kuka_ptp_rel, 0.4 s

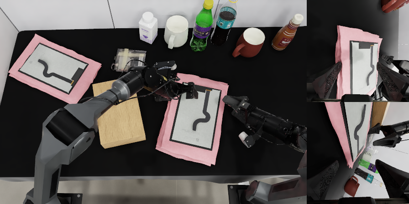R joints -34 94 -23 -89 -61 -79, 290 -266 71, 63 63 -46, 14 49 86, 100. L joints -42 124 -96 -35 43 -7, 343 -107 58, 6 -60 -80, -22 -79 57, 99. Camera -11 -3 857, 39 0 -92, -4 -100 -1

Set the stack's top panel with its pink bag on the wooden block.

R: GRIP(99.8)
L: PTP_REL {A1 -1.35, A2 1.19, A3 -1.87, A4 0.98, A5 -0.21, A6 -2.04}
L: GRIP(99.8)
